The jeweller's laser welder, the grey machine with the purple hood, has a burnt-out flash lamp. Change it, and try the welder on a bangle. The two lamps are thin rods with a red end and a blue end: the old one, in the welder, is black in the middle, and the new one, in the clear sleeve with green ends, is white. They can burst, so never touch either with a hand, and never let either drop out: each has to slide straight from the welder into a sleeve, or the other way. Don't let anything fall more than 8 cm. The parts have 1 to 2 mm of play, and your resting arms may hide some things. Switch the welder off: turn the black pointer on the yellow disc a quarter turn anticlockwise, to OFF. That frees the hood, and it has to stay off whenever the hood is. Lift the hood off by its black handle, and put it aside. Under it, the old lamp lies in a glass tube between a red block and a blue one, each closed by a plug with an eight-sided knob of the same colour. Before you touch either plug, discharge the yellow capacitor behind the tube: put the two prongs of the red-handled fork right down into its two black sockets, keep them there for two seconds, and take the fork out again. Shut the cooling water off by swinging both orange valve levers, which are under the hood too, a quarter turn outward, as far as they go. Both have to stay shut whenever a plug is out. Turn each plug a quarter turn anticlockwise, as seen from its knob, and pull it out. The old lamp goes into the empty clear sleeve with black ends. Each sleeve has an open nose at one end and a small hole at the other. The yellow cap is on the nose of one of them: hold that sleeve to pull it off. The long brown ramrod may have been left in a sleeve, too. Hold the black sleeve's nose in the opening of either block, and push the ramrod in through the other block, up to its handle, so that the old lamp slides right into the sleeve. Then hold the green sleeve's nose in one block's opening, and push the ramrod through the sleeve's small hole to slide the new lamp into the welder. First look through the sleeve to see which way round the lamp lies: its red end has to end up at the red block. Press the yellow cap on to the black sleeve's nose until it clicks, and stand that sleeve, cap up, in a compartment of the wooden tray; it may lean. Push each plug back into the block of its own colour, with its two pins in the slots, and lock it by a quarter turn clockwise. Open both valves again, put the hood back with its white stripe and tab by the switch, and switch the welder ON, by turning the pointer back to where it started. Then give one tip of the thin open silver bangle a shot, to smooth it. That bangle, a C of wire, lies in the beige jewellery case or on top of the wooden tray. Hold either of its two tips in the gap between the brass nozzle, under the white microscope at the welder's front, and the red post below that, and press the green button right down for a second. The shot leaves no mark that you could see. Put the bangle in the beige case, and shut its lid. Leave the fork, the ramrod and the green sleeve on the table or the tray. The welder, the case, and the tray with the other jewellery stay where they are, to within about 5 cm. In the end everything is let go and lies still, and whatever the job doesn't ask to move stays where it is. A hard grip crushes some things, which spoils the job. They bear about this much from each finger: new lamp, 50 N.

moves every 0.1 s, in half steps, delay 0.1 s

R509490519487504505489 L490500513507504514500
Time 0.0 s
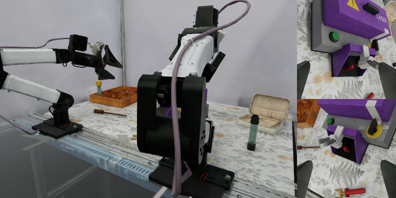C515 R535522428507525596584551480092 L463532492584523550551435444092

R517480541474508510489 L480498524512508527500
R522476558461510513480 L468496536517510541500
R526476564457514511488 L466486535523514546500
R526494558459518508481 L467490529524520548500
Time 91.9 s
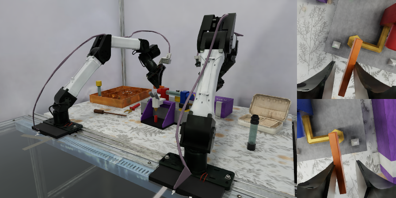C515 R567561483459577549577501563025 L516559527560575474460501408025

R512494499506498505500 L489506519
R512494499506498505500 L489506519
R512494499506498505500 L489506519
R512496499506498505500 L489506519
R512494499506498505500 L489506519
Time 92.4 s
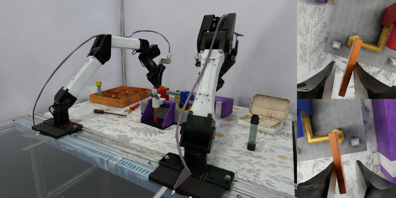C515 R567561483459576549577501563025 L515559527560575474460501409025

R510494498505498502500 L490506517
R509494500 L493504516
R508494501 L496502514
R508494501 L500500511
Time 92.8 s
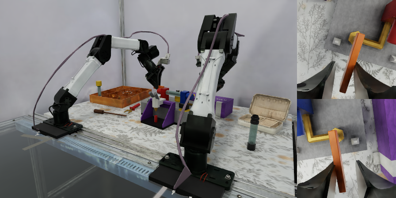C515 R567561482458576550577501564025 L514560528561575473460499408025

R508494501 L500500509
R508494501 L500500509
R508494501 L500500509
R506494501 L500500509
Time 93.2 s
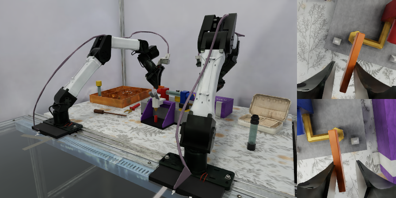C515 R568561482457576550577501564025 L514560528561575473460499408025

R505496502 L500500509
R503496503 L500500509
R503496503 L500500509
R502496505 L500500509
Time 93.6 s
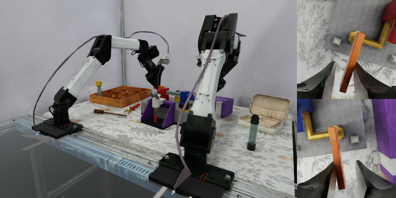C515 R568560482457575550577501564025 L514560528561575473460499408025

R502496505 L500500509
R502496505 L500500509
R502496505 L500500509
R502496505 L500500509
R502496505 L500500509
R502496505 L500500509
R503496503503508499500 L499500506503494499500
R502496501503514499500 L499500506503490499500
R500496500503520499500 L498500505503486499500
R501496498503524499500 L501492503503484497500
R501492498503526497500 L504478500505484494500
R500490496502526496500 L506468496506484492500
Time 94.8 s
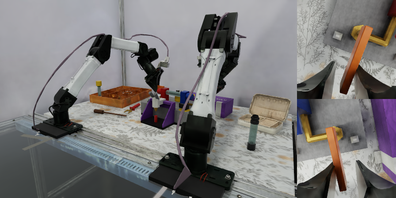C515 R568561482459574553581503559025 L512564529560576476465497406025

R500488496502524496500 L507466494506484492500
R498488495500522496500 L506466492505482494500
R499488493501520494500 L507466490505484494500
R499488493501518494500 L508466488505484494500
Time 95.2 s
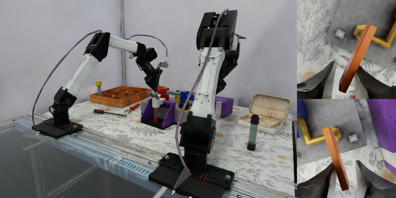C515 R568561481463574557586503552025 L512564529562576480472498404025

R497486492501518494500 L508464486505486494500
R497484492501516494500 L508464486504488495500
R501462483499514493500 L507462485504488495500
R503440475499510493500 L507460484502488495500
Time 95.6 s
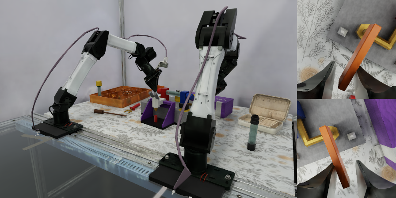C515 R569561481467574559588503547025 L512564530563576485479498402025

R506420468501508494500 L498440486503490493500
R507404459500506496500 L489418486503494493500
R503422464 L480394486503498493500
R494448469 L471374487504498491500
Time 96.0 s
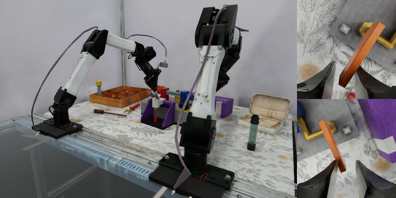C515 R572553480471573562590499543025 L510564530563577489484499401025

R457472450495492506506 L478382481502500490500
R428478432497482512506 L486402474502504490500
R410470418504474515505 L496426465500506491500
R390474417511464520511 L500448456496508494500
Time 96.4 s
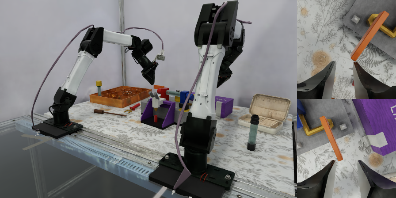C515 R572547476471572563589496545030 L507554535565576495488503401025

R384484428515456524510 L501462450492508499500
R394520467513452525513 L492456435500516491514
R407550502511452525507 L483446420506524483500
R425554516507458523505 L480446414509526480500
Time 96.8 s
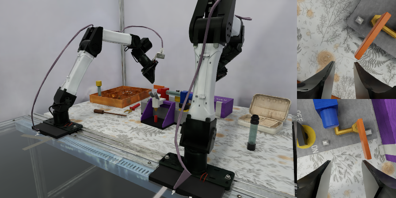C515 R562544470457564564581494559044 L507553535565576496487506401031

R435576528502464521500 L480434408514532473496
R439584532497466516500 L491432408517536468495
R446564526496474514500 L496450412510534474500
R453540512497480512500 L498460407512538473504
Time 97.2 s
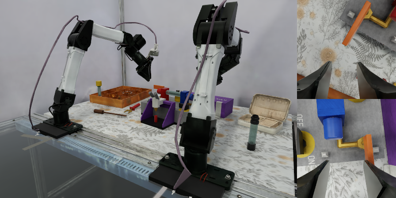C515 R558554475445560559572497570046 L501547530571570500481519404034

R460510502500488511500 L499466405516540470500
R466490498503492508500 L495480395518546469509
R467492496501492507500 L499478396521548468508
R467492496499492506500 L513480403525550465512
